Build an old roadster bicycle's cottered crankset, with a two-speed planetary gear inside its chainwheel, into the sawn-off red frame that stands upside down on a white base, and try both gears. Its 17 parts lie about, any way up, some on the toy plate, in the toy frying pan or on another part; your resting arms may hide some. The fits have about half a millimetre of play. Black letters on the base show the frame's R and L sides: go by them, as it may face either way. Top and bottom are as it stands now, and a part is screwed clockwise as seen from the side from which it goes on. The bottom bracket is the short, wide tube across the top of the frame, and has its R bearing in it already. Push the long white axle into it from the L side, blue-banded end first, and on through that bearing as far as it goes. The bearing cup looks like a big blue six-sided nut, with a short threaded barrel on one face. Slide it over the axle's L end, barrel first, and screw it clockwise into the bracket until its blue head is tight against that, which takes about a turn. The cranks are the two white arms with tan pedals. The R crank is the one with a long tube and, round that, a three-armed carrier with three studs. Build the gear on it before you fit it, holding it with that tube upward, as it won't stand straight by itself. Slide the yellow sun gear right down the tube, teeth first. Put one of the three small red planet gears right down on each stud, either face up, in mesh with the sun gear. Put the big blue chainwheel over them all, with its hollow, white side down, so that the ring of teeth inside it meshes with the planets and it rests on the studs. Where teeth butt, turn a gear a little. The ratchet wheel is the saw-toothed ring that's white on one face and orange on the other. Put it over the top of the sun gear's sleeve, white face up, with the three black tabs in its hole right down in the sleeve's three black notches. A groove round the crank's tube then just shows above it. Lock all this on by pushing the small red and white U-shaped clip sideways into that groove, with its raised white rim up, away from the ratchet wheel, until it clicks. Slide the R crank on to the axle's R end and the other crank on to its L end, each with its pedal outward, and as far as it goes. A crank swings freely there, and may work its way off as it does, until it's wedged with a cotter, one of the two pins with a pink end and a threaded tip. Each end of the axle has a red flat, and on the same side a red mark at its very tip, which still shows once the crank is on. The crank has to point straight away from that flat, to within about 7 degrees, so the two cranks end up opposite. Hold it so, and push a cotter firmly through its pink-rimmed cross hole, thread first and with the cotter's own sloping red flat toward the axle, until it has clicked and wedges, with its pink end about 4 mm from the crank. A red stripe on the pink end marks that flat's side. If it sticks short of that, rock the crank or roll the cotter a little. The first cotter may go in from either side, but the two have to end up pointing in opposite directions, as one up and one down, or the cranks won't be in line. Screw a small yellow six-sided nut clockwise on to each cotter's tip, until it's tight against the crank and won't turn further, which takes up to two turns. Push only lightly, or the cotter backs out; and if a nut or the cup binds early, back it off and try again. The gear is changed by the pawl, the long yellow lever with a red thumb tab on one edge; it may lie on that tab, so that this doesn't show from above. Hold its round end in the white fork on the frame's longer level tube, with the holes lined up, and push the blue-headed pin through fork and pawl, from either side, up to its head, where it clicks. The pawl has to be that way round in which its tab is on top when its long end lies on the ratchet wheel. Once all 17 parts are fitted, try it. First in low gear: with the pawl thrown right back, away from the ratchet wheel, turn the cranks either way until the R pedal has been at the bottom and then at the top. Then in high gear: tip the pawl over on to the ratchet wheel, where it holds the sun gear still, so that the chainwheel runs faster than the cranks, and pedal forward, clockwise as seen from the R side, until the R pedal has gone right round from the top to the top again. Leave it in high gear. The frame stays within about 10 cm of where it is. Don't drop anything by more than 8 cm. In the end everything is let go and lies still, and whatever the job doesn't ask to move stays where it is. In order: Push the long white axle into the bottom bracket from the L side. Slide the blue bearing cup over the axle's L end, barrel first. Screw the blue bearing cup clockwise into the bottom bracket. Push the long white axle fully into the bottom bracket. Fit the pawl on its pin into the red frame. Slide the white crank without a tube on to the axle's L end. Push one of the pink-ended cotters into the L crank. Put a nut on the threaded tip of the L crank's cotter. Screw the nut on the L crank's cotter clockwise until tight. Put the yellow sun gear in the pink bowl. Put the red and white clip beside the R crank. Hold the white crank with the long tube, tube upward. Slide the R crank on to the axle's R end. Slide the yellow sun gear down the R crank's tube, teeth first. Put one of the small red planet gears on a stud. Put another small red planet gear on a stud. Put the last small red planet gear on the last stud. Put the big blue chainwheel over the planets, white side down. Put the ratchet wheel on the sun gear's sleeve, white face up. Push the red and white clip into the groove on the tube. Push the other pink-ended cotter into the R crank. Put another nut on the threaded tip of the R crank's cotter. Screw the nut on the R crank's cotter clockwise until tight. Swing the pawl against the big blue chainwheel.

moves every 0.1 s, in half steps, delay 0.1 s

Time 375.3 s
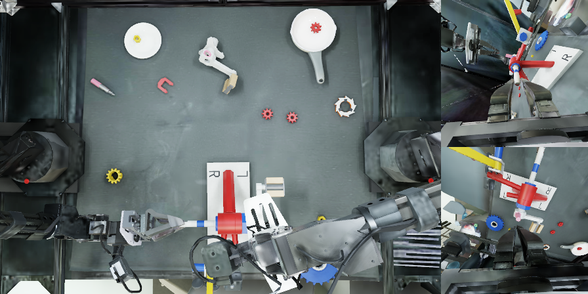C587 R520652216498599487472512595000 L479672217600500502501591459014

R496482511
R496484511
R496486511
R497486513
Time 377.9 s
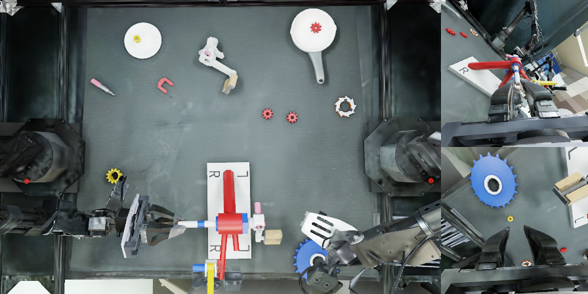C587 R560691213499600497411500545032 L480672216600500502501415448014

R527526504507490496500 L497504504406502500500
R515516504505496497500 L497504504405500498500
R512514505504498496500 L498504505406500500500
R511512504 L497504504445500501500
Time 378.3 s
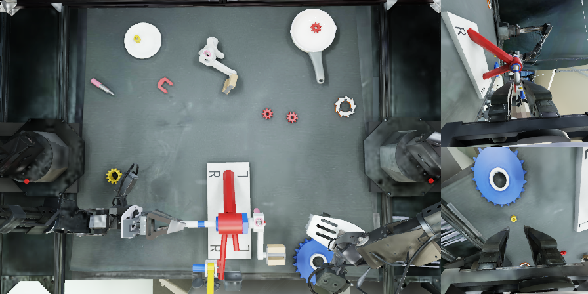C587 R563693213499600499408499540032 L480672216600500502500401512014

R511512504 L498504505482500500500
R512512501 L498504505
R508510503 L497504504
R505506502 L497504504505502502500
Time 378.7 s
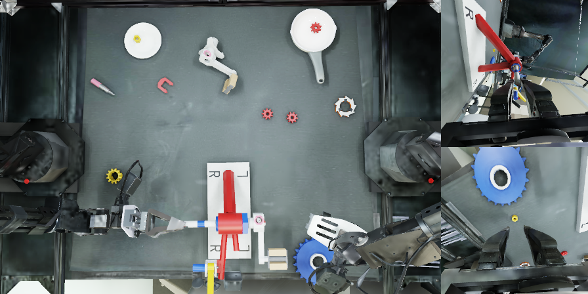C587 R564694213500600500408500540032 L480672216600500502499405530014

R503504501 L498504505505500502500
hold
L497502504
L497502504
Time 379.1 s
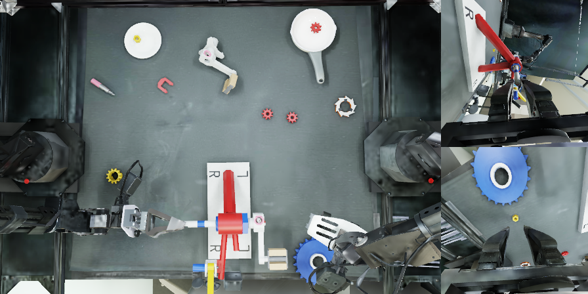C587 R564695213501600500408501540032 L480672216600500502499405530014

L497502504507500501500
L497502504
L499502503
L499502503
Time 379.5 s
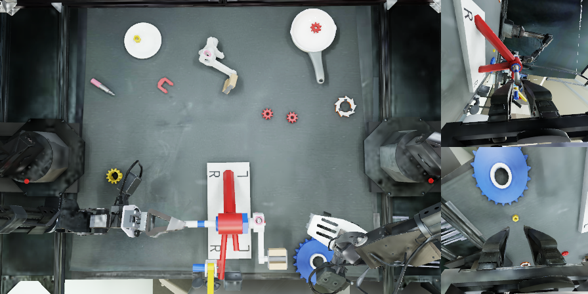C587 R564695213501600500408501540032 L480672216600500501499404528014

hold
R498518501499492503500
R501536502499488503500
R499540503499486503500 L499502503
R498534501500490500500
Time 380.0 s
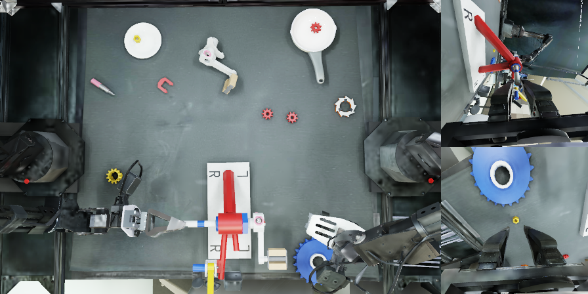C587 R564698213500600500407500536032 L480672216600500501499404528014

R499530503500492500500
R499524503
R499518503
R499516503
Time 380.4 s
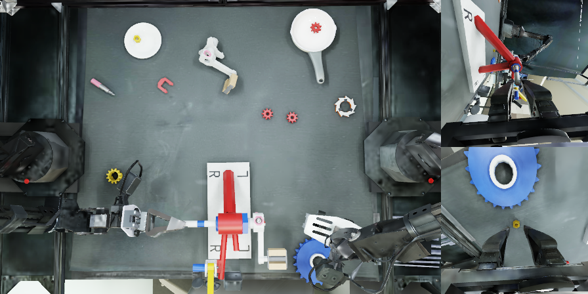C587 R564703213500600500405500532032 L480672216600500501500404527014

R499516503
R497516504
R499518503
R502512504
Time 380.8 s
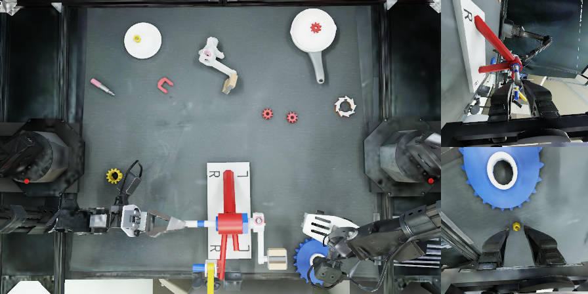C587 R564706213500600500405500532032 L480672216600500501500404527014

R502506504
R499502503
R499502503
R499502503
hold
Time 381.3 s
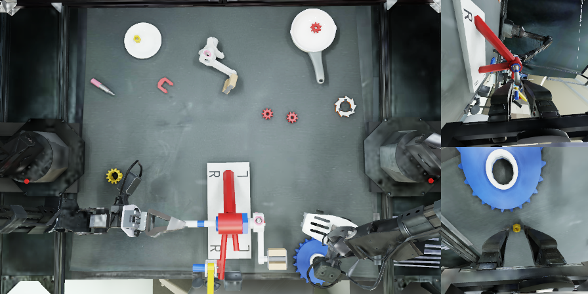C587 R564707213500600500405500532032 L480672216600500501500404527014

hold
hold
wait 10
R500500500502500499468
R501500502500500500468
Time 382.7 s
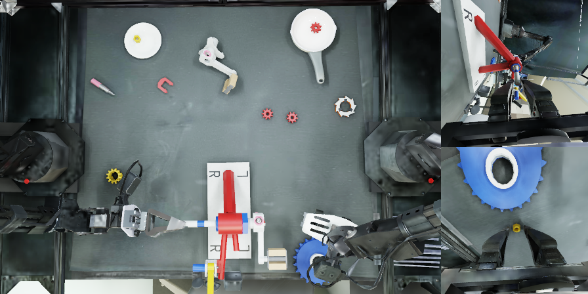C587 R564707213500600500405500532025 L480672216600500501500404527014

R500500500500500500481
R500500500500500500484
R500500500500500500484
R500500500500500500484
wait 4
R500476500
R500450500
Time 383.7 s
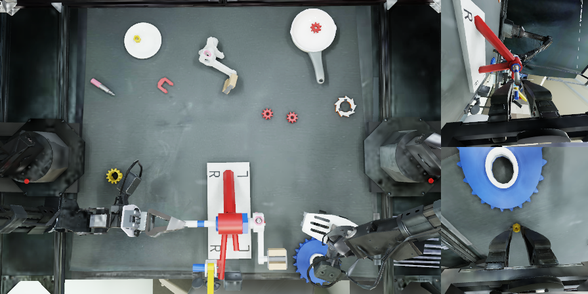C587 R565707213500600500405500532017 L480672216600500501500404527014

R499436498
R494430492
R495454494
R495476494
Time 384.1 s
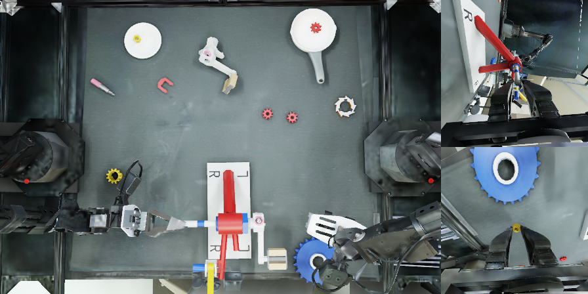C587 R565698214501600501405501532017 L480672216600500501500404527014

R494488492
R492490493
R491490491
R494490492
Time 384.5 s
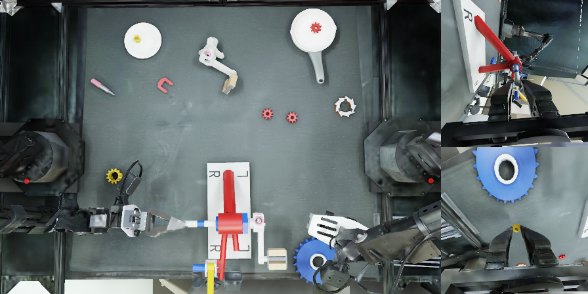C587 R565697214501600501405501532017 L480672216600500501500404527014

R496494496
R497496495
hold
hold
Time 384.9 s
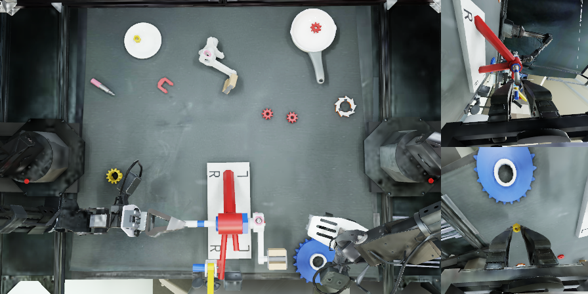C587 R565696213500600500405500532017 L480672216600500501500404527014

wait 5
R486484503500482500490
R469470505500466500490
R451452509500448500490
R439440513500438500490
R433436514503434501490
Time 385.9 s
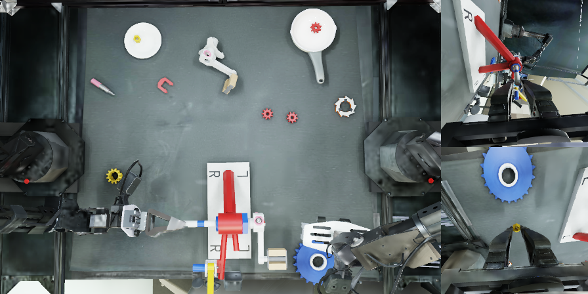C587 R559690213500600500400500506017 L480672216600500501500404527014

R433436514502432499490
R431436514502432499490
R430434517502432499490
R432436516502432499490
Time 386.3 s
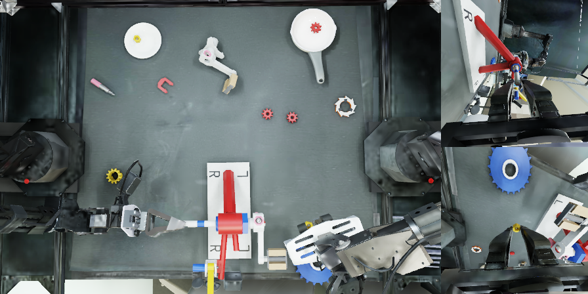C587 R547678215500600500407500462017 L480672216600500501500404527014

R431436514502432499490
R431436514502432499490
R434434515502432499490
R434434515502432499490
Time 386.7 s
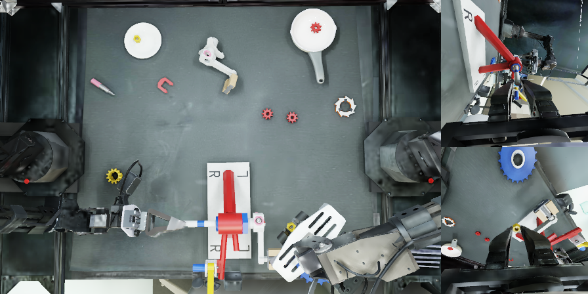C587 R534666216500600500434500425017 L480672216600500501500404527014

R432434516502432499490
R435454517502434499490
R439472517502438499490
R462512513502462499490
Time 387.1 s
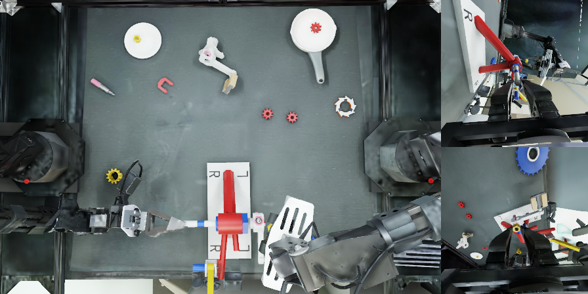C587 R523657217499600501472500404017 L480672216600500501500404527014

R483544511501484497490
R495538507
R500526509
R503512510
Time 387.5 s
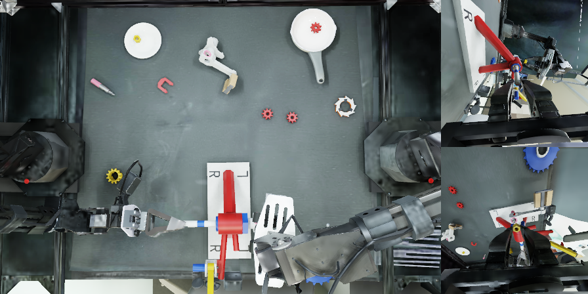C587 R519660218499600500484500401017 L480672216600500501500404527014

R505510511
R505508511
R505508511
R504506509
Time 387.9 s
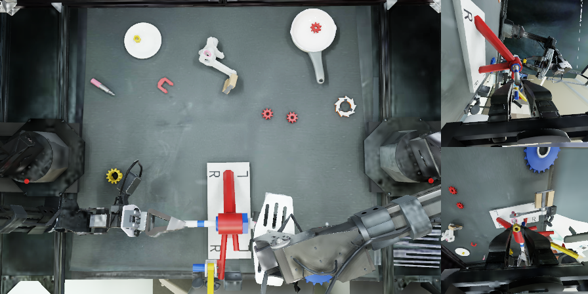C587 R519661218500600500484500401017 L480672216600500501500404527014

R502502504
hold
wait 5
R497504499503500501490
R491506500506502499490
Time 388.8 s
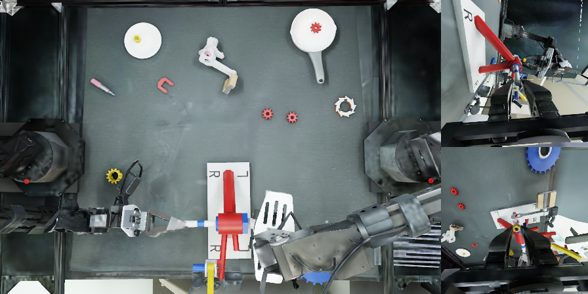C587 R519661219501600501484501401017 L480672216600500501500404527014

R492508497
R494504496
R497504495
R496502493
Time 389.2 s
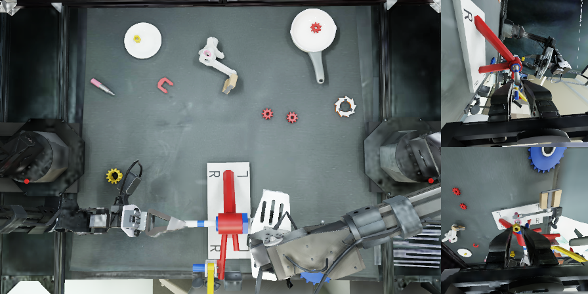C587 R518663220502600504483504402017 L480672216600500501500404527014

R497504495
R499506494
R502510495
R500500500
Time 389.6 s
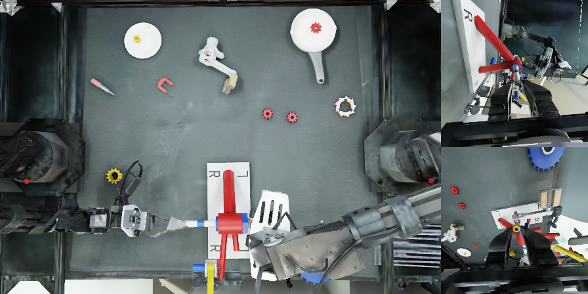C587 R518664220501600503483503401017 L480672216600500501500404527014

R500500500
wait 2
R499502498
R500502496
R500506496
R500508496
R501508497
R502510499
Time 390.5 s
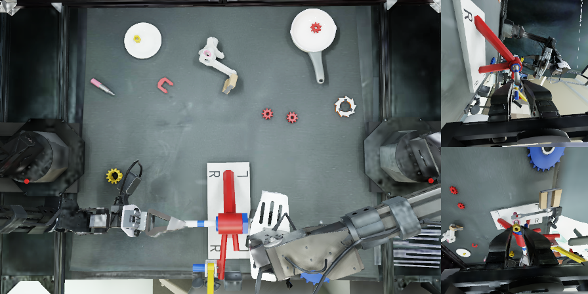C587 R518665219501600503483503401017 L480672216600500501500404527014

R500508500
R500500500
R500500500
hold
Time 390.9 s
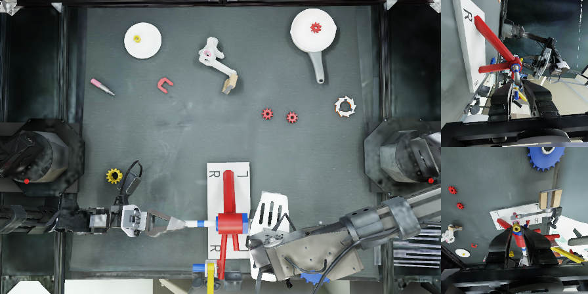C587 R518665219501600503484503401017 L480672216600500501499404527014

hold
R500502500500546500490
R498504501501592502490
R497504499501616502490
R497502499501620502490
R497502499499622503490
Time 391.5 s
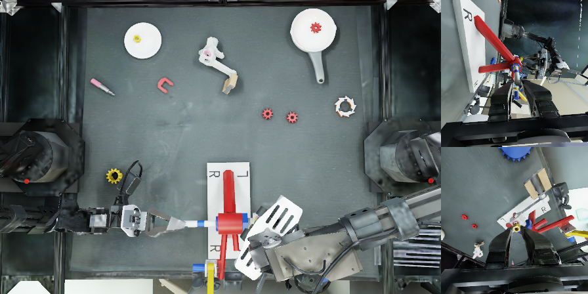C587 R518665219501600503433503426017 L480672216600500501499404527014

R497504499501622502490
R499504498501622502490
R499502498501622502490
R496502497499622503490
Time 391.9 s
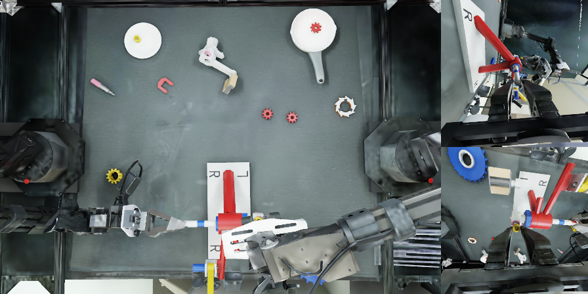C587 R518666220502600503400502497017 L480672216600500501499404527014

R496504497499622503490
R496504497499620503490
R496502497499622503490
R496502496499622503490
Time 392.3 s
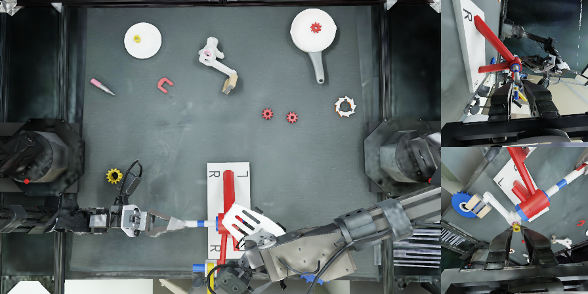C587 R519666220502600503428499569017 L480672217600500501499404527014

R494500501499624503490
R494500501499622503490
R494498501500624504490
R496500500500624504490
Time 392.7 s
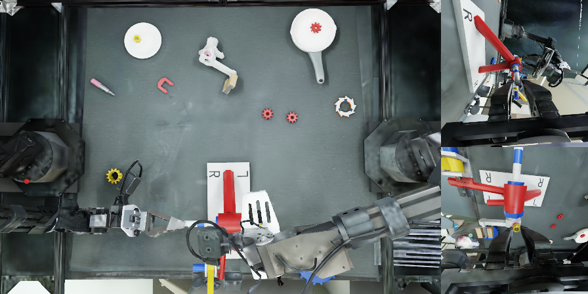C587 R519666219502600503500497600017 L480672217600500501499404527014

R496498500500622504490
R496498500500622504490
R496500500500622504490
R496498500500622504490
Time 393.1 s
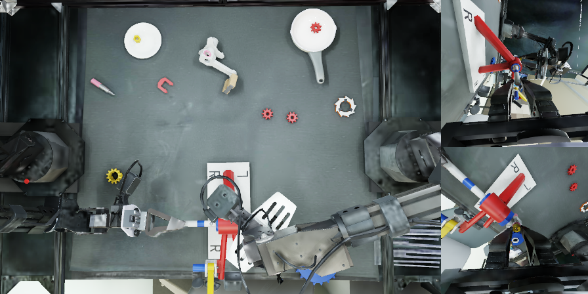C587 R519667219502600503572496570017 L480672217600500501499404527014

R496500500500624504490
R496498500499622507490
R496498500499622507490
R496500502500622504490
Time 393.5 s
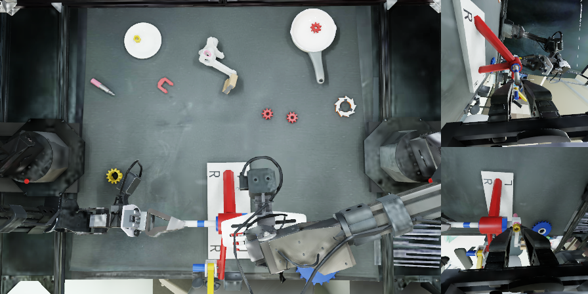C587 R519667219502600503600498497017 L480672217600500501499404527014

R496498500500622504490
R496500500500622504490
R496498500501622506490
R496498497500576504490
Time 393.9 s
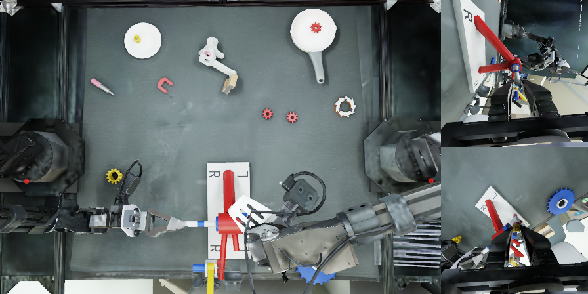C587 R519667219503600502567500426017 L480672217600500501499404527014

R496498500500530504490
R496496497500504504490
R495496498
hold
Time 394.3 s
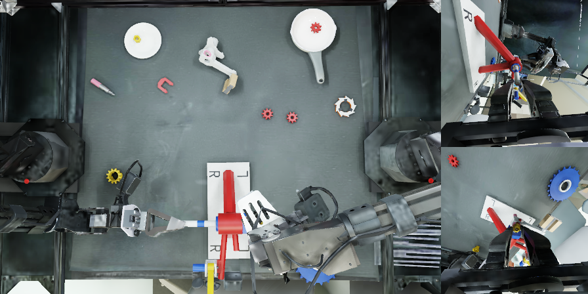C587 R519667219502600502549501413017 L480672217600500501499404527014

R496496500
R496496500
R496496500
R495498498
R495496498
R496498500
R495498498
R496496500
R495496498
R496498500
R497498499501502502522
R499494498499502503522
R499490498499450503517
R501486497500400500500
R501482497500372500500
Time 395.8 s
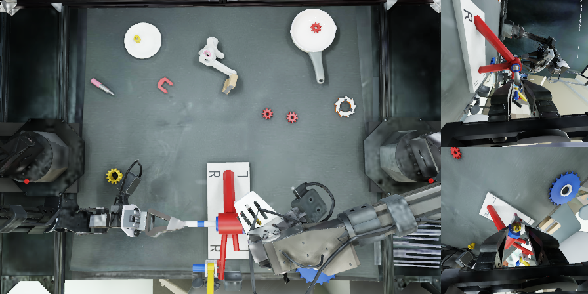C587 R518667219502600503564501423037 L480672217600500501500404527014

R499480498498368501500
R497482499498366501500
R496486502498368501500
R496490504498368501500
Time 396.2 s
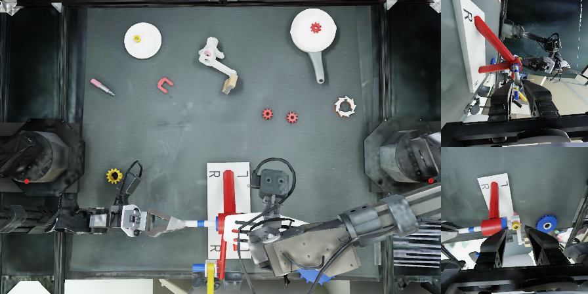C587 R519665218501600502600499499037 L480672217600500501500404527014

R495492503500368500500
R494494501500368500500
R494492501499368498500
R495490498497368499500
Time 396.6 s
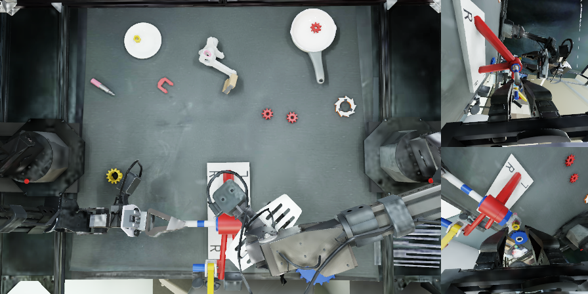C587 R519665219502600503565497576037 L480672217600500501500404527014

R495490498498368501500
R495490498498366501500
R496492496498366501500
R496492493497366499500
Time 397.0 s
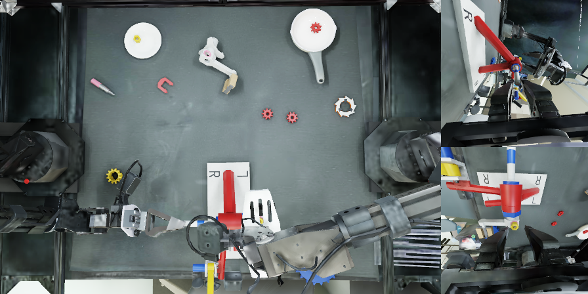C587 R519665220503600503485497599037 L480672217600500501500404527014

R496492493497366499500
R497492490497366499500
R497492490496366502500
R497490490496366502500
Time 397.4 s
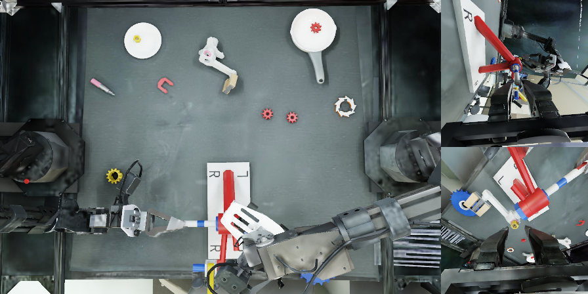C587 R518665221503600504415501552037 L480672217600500501500404527014

R502492490497366499500
R504494494497364499500
R505496493497364499500
R506500490497364499500
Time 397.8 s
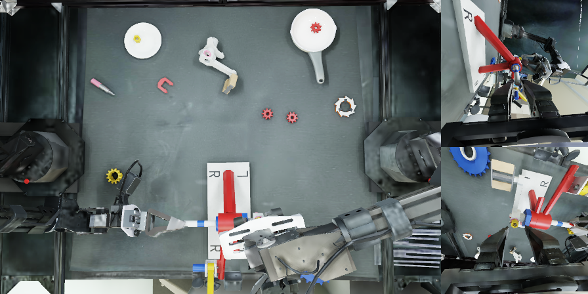C587 R517665221502600505405503469037 L480672217600500501500404527014

R509504482496364497500
R512504483496414497500
R508500489497466499500
R508494494497492499500
